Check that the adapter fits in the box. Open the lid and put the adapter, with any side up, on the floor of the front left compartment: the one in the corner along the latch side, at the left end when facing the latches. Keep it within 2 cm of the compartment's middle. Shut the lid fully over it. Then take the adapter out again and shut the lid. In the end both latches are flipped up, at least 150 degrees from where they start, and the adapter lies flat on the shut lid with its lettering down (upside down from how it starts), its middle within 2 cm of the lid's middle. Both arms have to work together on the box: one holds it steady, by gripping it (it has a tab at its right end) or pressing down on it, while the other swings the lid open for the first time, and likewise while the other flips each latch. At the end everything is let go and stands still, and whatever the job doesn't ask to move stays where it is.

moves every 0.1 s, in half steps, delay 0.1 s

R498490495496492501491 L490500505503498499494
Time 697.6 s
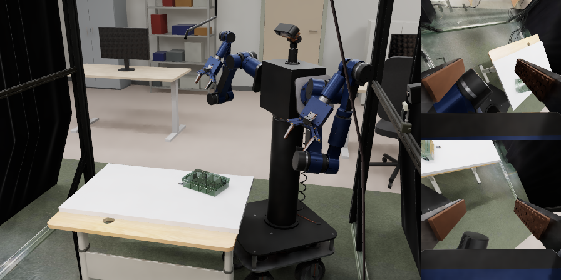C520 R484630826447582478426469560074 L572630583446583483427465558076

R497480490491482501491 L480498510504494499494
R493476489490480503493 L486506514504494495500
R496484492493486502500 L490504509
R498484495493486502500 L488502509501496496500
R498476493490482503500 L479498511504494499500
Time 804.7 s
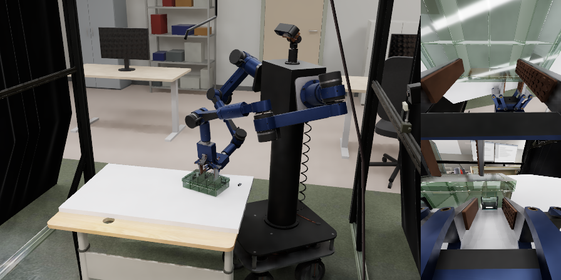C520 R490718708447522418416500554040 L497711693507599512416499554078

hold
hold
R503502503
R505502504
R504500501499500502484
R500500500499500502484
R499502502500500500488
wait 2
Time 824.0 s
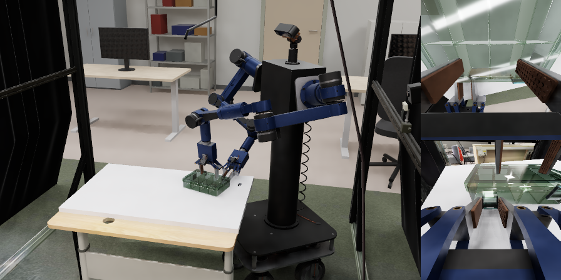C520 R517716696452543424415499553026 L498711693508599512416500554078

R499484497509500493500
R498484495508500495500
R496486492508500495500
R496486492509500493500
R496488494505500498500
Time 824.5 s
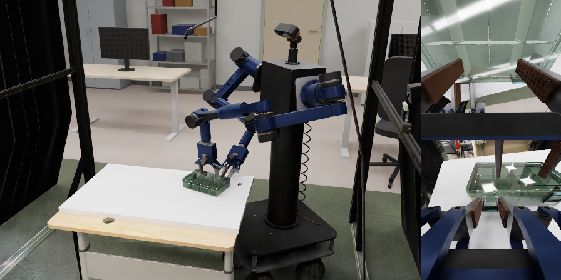C520 R517713696455553428415500553026 L498711693508599512416500555078

R498494495
hold
hold
hold
R500500500500500500507
R500500500500500500507
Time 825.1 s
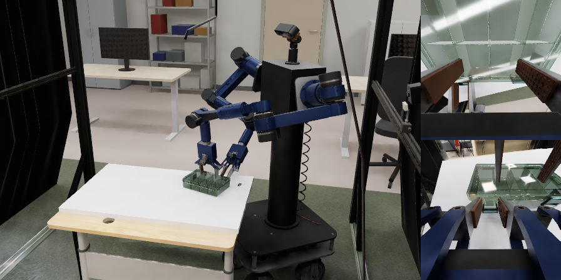C520 R516712695455554429415500553027 L498711693508599512416500555078

R500498500500498500506
hold
hold
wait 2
R505506508
R510512519
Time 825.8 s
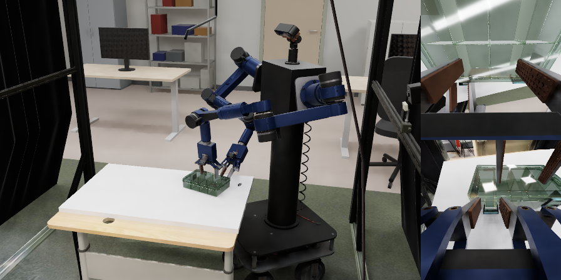C520 R516711695456554428415499552031 L498711693508599512416500555078

R515516523
R513514522
R513514522
R513516524
R509510516
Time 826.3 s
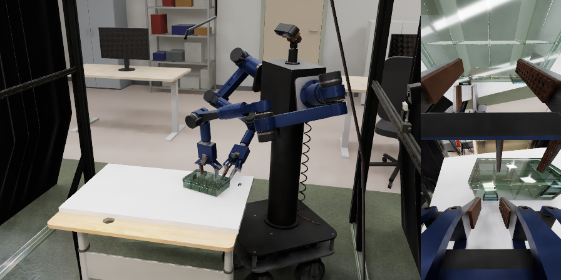C520 R519715700456553428415499552031 L498711693508599512416500555078

R505514508501500498478
R504520506501500498478
R501514504500500500484
R501504503
R495502490
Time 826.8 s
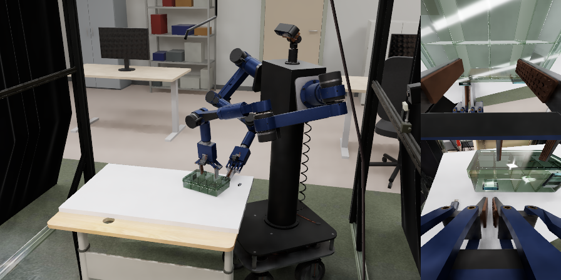C520 R521718702456554428415500552007 L498711693508599512416500555078

R489502479
R488490481
R492478487
R492476487
R490480486
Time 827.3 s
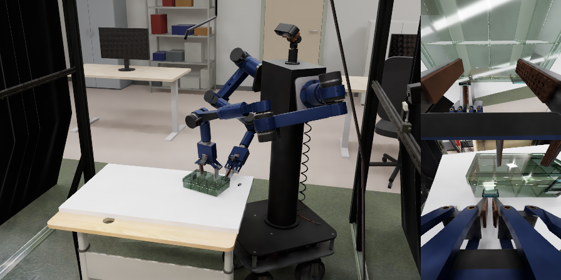C520 R519716698456554428415500552007 L498711693508599512416500555078

R491486488
R493492489
R498494495
R501496498
R511486517500500500520
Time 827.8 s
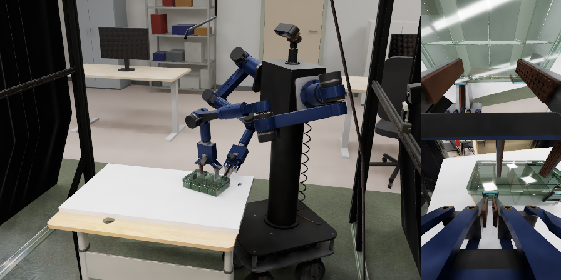C520 R517713696456554428415500552007 L498711693508599512416500555078

R519474535500500500520
R542450530496494492515
R563428521490490488500
R537454509492494493500
R509490505
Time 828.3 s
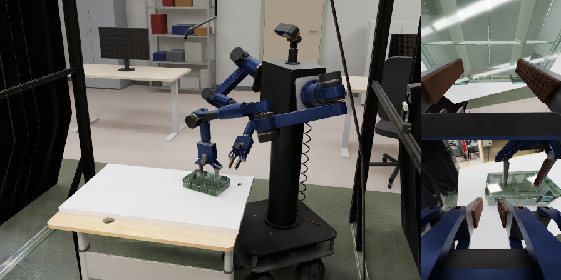C520 R527701701462552424413506548025 L498711693508599512416500555078

hold
hold
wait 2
L504454499
L507408498
L527396489
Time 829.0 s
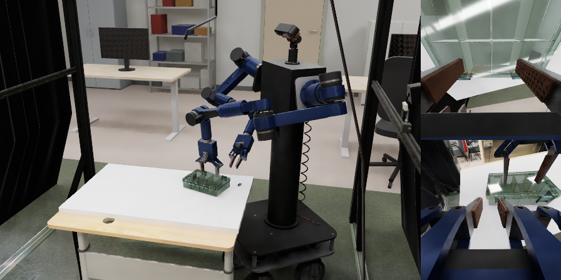C520 R527701702462552424413507548025 L499706692508599512416500555077

L552406480
L564412476
L568414476
L569416474
L569416474
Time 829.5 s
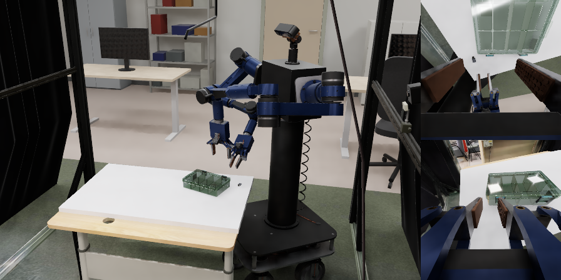C520 R527701702462552424413507548025 L514682688508599512416500555076

L568416476
L570418476
L540452485
L508486495
hold
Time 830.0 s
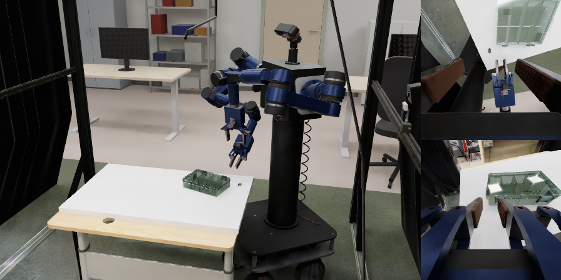C520 R527701702462552424413507548025 L529664683508599512416500555076

hold
R499502497
R494506494497502501500
R491508488492504504500
R492514487489504507500
R496520488488504509500
R502522490487504508500
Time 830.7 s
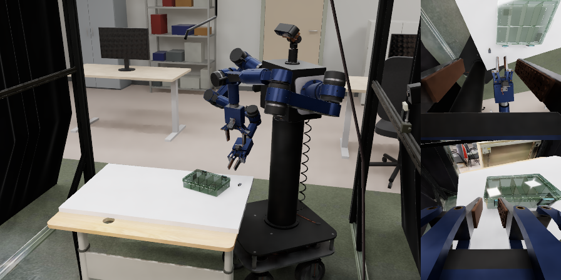C520 R525703699458546422413506550025 L529664683508599512416500555076

R507524492486504510500
R514526497487502512500
R528526499490498511500
R535524502492496510500
R541522504492496510500
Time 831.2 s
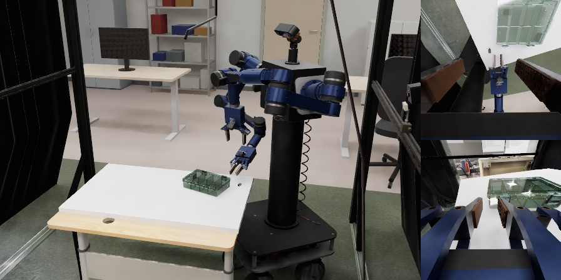C520 R528708697454531417413503550025 L529664683508599512416500555076

R543520505493496508500
R540516506495496507500
R534512506496496505500
R523508502
R508504501
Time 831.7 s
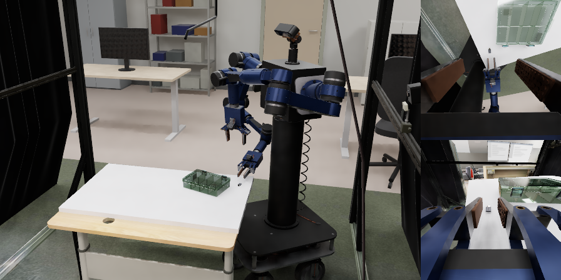C520 R537712698455524414411500546025 L529664683508599512416500555076

hold
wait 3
R495506492503500499500
R482522472510500495500
R477528458515502493500
R484516462513500494500
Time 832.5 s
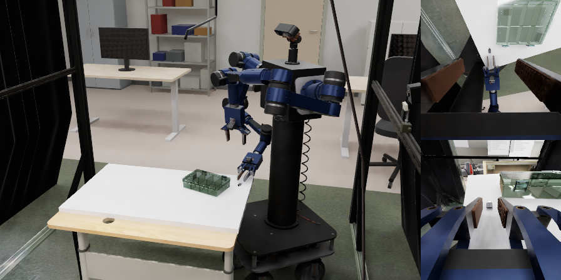C520 R536716695455530416412500547026 L529664683508599512416500555076

R495502479
R498498495
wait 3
R500502500
R500504500
R500504500
R500504500
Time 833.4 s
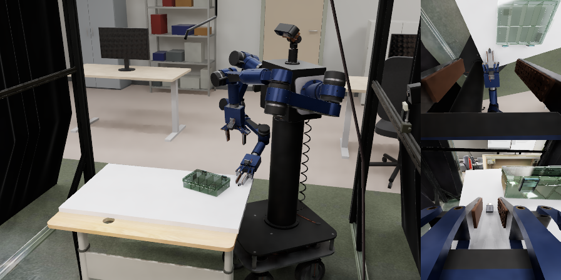C520 R534718692456534417411499547026 L529664683508599512416500555076

R500506500
R500504500
R501504498
R501504498
hold
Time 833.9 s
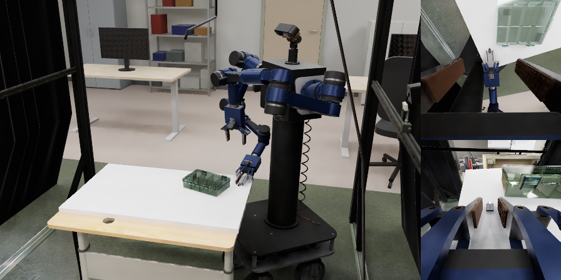C520 R534719691456534417411499546026 L529664683508599512416500555076

R500504500499502502500
R500506500
R500500500
R500500500
hold
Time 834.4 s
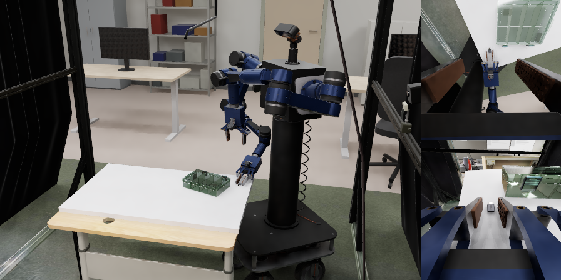C520 R535719691455533417412499547026 L529664683508599512416500555076

hold
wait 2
R500500500500500500482
R500500500500500500482
R500500500500500500487
hold
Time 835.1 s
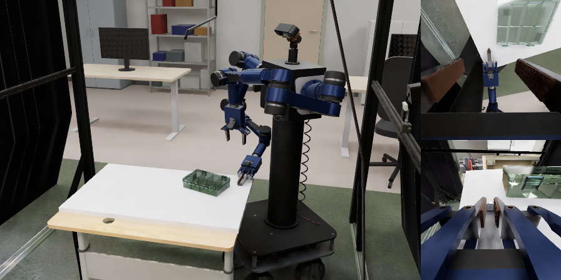C520 R535719691455533417412500547012 L529664683508599512416500555076

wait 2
R500498500500500500504
R500496500
R500450500
R500404500
R501388498
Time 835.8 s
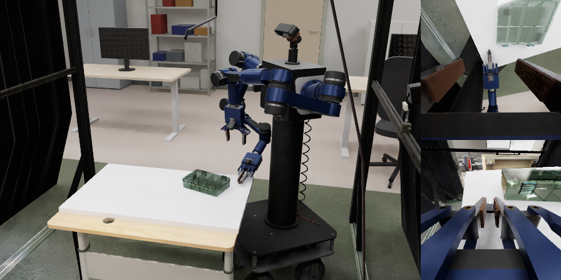C520 R535713692455534417412499547012 L529664683508599512416500555076

R500390500
R498436499
R499482497
hold
hold
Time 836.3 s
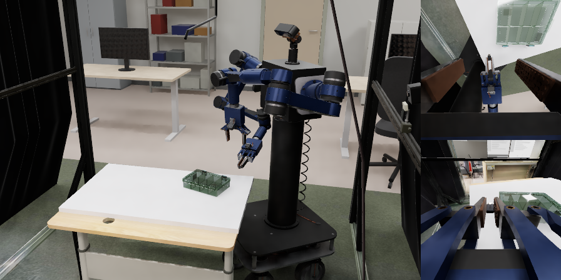C520 R535695691455533417412499547012 L529664683508599512416500555076

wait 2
R500500500501498503500
R498500499504496508500
R496502501507496511500
R496504501510494514500
R494504500510492519500
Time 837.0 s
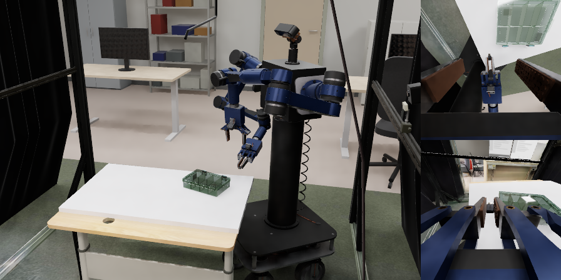C520 R534696691455534417411492545012 L529664683508599512416500555076

R492504499511492521500
R490506498513490522500
R489506496515488524500
R486506497515488529500
R485506499518486532500
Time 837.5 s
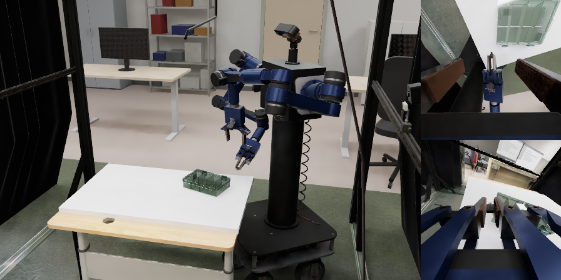C520 R532698691456534417412468534012 L529664683508599512416500555076

R485508499520486533500
R484506498520484533500
R484506498521484535500
R479506499521484537500
R482506498522482540500
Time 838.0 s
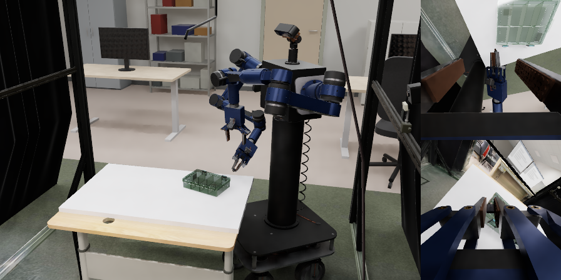C520 R528699691456536418424436513012 L529664683508599512416500555076

R479508499524482540500
R477506498524482540500
R475506497523480542500
R475506497525480543500
R475506497525482543500
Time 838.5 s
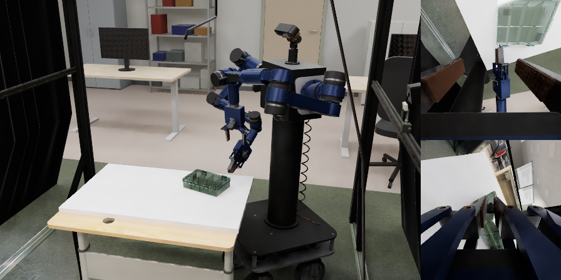C520 R522701690456537418455412484012 L529664683508599512416500555076

R475502497525480543500
R475504499525480543500
R471504498525480543500
R474502497525480543500
R472500496525482543500
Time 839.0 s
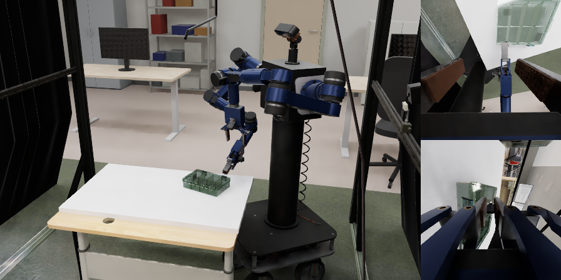C520 R516703690456538419499409458012 L529664683508599512416500555076

R474502497525482543500
R475500497524480540500
R473500499524482539500
R471498498524482540500
R475498497522482538500
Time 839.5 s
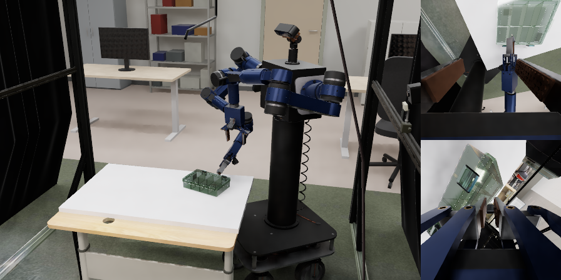C520 R509703689455539420541429442012 L529664683508599512416500555076

R475498499521484535500
R475498497521484535500
R477498498519484535500
R478496496518486532500
R479496499520486528500
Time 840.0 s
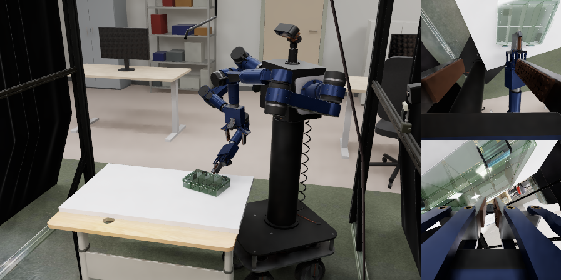C520 R503703689453540421569460439012 L529664683508599512416500555076

R482496498518486528500
R480496497515488524500
R484498498513490522500
R485496499511492521500
R488496498511492517500
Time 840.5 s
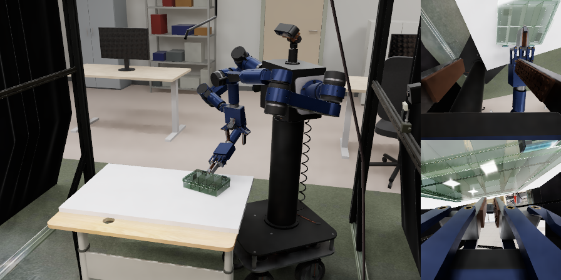C520 R498702688453540422582487444012 L529664683508599512416500555076

R490498498510492514500
R492498499507494511500
R494498500504496508500
R496498501
hold
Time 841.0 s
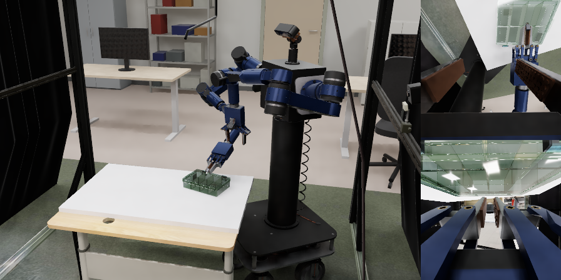C520 R496702688452540422585499447012 L529664683508599512416500555076

hold
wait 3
R500508500
R500522500
R500522500
R502512501
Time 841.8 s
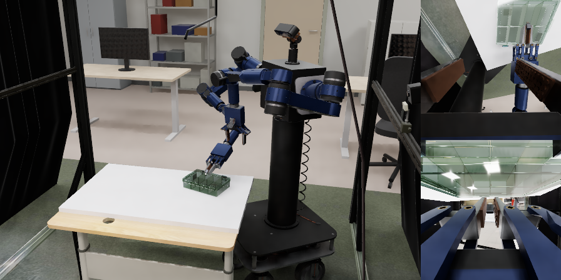C520 R495704688452540422585500448012 L529664683508599512416500555076

hold
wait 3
R500502500
R500504500
R500504500
R500506500
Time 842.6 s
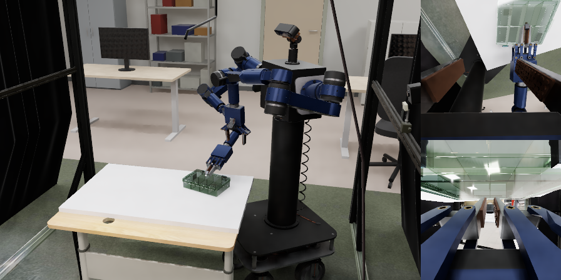C520 R495705688452540422585500448012 L529664683508599512416500555076

R500506500
R500504500502500501500
R500504500
R501504498
R500504500
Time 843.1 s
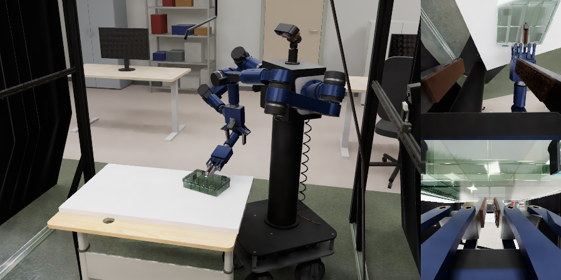C520 R495706688452540422585500448012 L529664683508599512416500555076

R500504500
R500506500
R500500500
R500500500
R500500500
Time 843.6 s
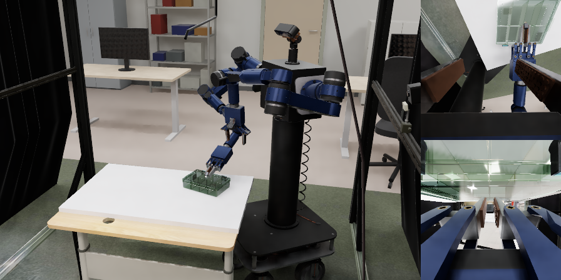C520 R495706688452540422585501448012 L529664683508599512416500555076

R500498500
R499496502
hold
hold
R500502500500500500514
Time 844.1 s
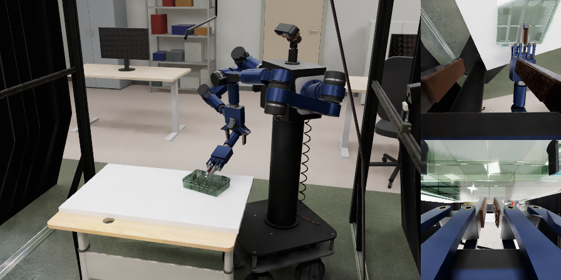C520 R495706688452540422585500448012 L529664683508599512416500555076

R500500500500500500508
R500500500500500500506
hold
hold
hold
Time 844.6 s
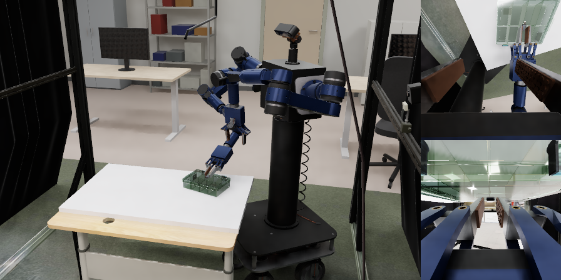C520 R495706688452540422585500448020 L529664683508599512416500555076

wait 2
R511460517500500500520
R521420535500500500520
R527410548500500500515
R531416556
R520454533
